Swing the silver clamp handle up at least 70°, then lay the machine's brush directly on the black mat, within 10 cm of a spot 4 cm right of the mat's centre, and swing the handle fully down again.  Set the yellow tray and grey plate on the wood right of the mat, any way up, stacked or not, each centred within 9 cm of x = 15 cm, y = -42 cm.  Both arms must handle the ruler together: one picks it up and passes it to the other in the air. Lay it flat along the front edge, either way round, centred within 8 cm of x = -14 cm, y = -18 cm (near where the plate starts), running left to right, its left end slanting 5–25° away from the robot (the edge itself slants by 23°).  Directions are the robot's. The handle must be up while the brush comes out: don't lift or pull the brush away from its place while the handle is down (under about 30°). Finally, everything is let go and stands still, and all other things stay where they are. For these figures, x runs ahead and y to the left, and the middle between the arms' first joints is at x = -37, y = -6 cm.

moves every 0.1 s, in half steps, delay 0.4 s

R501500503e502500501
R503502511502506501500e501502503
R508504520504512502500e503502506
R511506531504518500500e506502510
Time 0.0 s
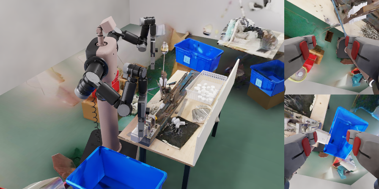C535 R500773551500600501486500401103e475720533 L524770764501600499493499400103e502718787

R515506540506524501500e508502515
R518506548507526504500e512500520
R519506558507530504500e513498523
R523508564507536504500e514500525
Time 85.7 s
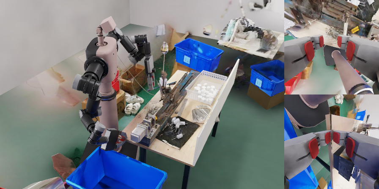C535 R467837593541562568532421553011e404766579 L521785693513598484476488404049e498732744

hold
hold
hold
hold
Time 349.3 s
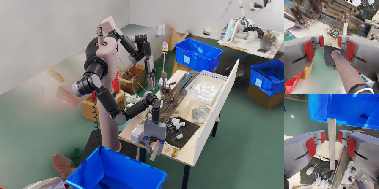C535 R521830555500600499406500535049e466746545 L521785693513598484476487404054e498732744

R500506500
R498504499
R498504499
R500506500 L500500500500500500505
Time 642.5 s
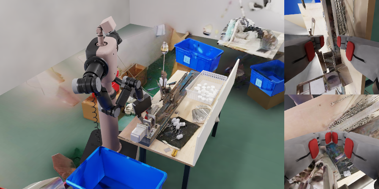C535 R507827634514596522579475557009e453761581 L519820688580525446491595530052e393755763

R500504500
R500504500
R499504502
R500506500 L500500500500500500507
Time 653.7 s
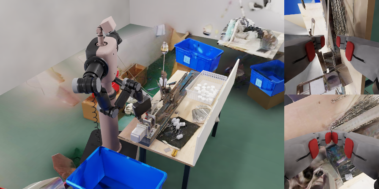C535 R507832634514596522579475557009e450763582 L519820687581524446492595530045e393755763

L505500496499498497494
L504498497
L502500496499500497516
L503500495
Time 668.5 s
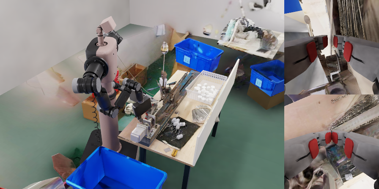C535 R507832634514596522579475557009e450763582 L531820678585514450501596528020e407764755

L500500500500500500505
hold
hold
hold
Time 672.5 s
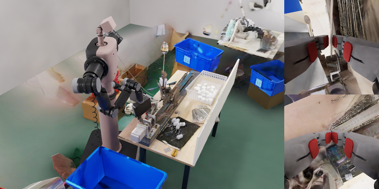C535 R507832634514596522579475557009e450763582 L531820678585514450501596528021e407764755

hold
hold
hold
hold
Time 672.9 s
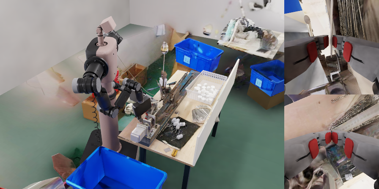C535 R507832634514596522579475557009e450763582 L531820678585514450501596528016e407764755

hold
hold
hold
hold
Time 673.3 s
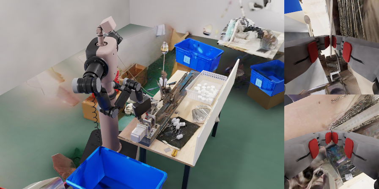C535 R507832634514596522579475557009e450763582 L531820678585514450501596528020e407764755

hold
hold
hold
hold
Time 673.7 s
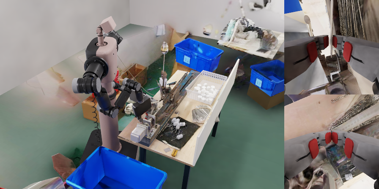C535 R507832634514596522579475557009e450763582 L531820678585514450501596528020e407764755

hold
hold
hold
hold
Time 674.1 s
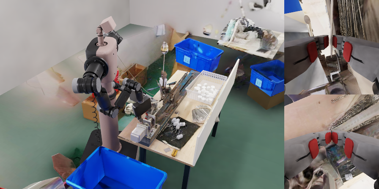C535 R507832634514596522579475557009e450763582 L531820678585514450501596528016e407764755

hold
hold
hold
hold
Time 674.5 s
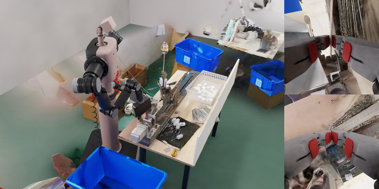C535 R507832634514596522579475557009e450763582 L531820678585514450501596528021e407764755

hold
hold
hold
hold
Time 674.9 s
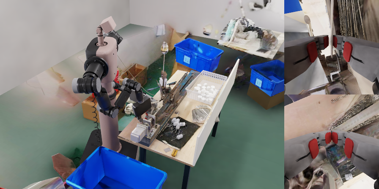C535 R507832634514596522579475557009e450763582 L531820678585514450501596528020e407764755

hold
hold
hold
hold
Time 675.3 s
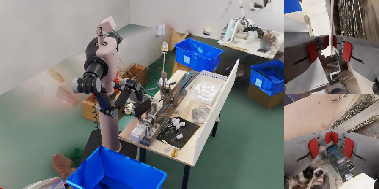C535 R507832634514596522579475557009e450763582 L531820678585514450501596528016e407764755

hold
hold
hold
hold
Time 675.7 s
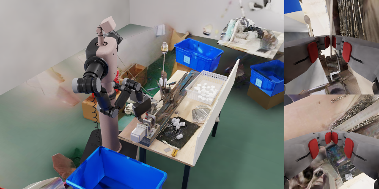C535 R507832634514596522579475557009e450763582 L531820678585514450501596528021e407764755

hold
hold
hold
hold
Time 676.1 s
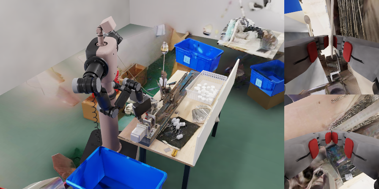C535 R507832634514596522579475557009e450763582 L531820678585514450501596528020e407764755

hold
hold
hold
hold
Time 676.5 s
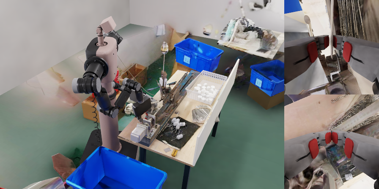C535 R507832634514596522579475557009e450763582 L531820678585514450501596528016e407764755

hold
hold
hold
hold
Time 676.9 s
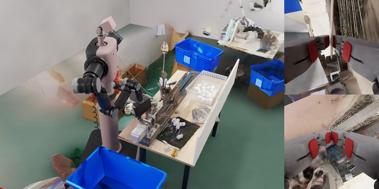C535 R507832634514596522579475557009e450763582 L531820678585514450501596528021e407764755

hold
hold
hold
hold
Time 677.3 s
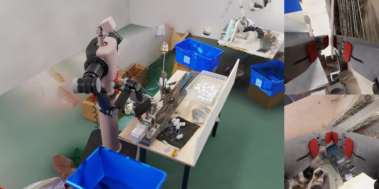C535 R507832634514596522579475557009e450763582 L531820678585514450501596528019e407764755

hold
hold
hold
hold
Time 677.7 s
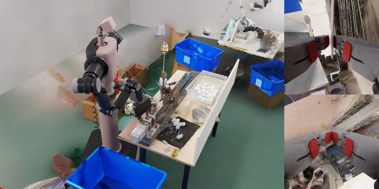C535 R507832634514596522579475557009e450763582 L531820678585514450501596528017e407764755

hold
hold
L500500500500500500494
hold
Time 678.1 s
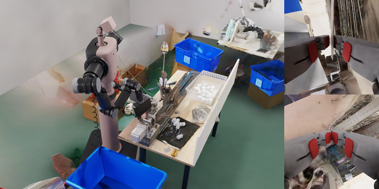C535 R507832634514596522579475557009e450763582 L531820678585514450501596528021e407764755

L500500500500500500505
hold
hold
hold
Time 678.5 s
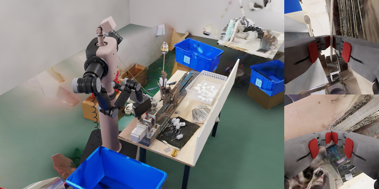C535 R507832634514596522579475557009e450763582 L531820678585514450501596528012e407764755

hold
hold
hold
hold
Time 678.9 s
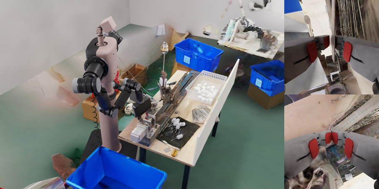C535 R507832634514596522579475557009e450763582 L531820678585514450501596528012e407764755

hold
hold
hold
hold
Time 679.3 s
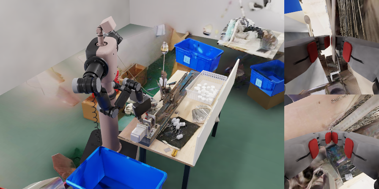C535 R507832634514596522579475557009e450763582 L531820678585514450501596528012e407764755

hold
hold
hold
hold
